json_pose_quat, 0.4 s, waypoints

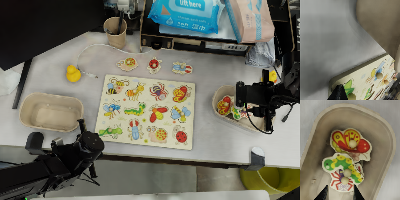R 331 -298 76, 14 30 -94, 99 -4 14, 24. L 235 147 19, 63 -14 -76, 78 17 61, 0. Camera -3 -2 850, 40 -1 -91, 3 -100 2
{"right": {"position": [0.331, -0.298, 0.076], "rotation": [0.058, -0.705, -0.689, -0.159], "gripper": 0.024}, "left": {"position": [0.235, 0.147, 0.019], "rotation": [0.300, 0.624, 0.702, 0.166], "gripper": 0.000}}

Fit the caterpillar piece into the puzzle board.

{"right": {"position": [0.335, -0.308, 0.080], "rotation": [0.057, -0.680, -0.708, -0.181], "gripper": 0.025}, "left": {"position": [0.236, 0.146, 0.020], "rotation": [0.305, 0.623, 0.701, 0.166]}}
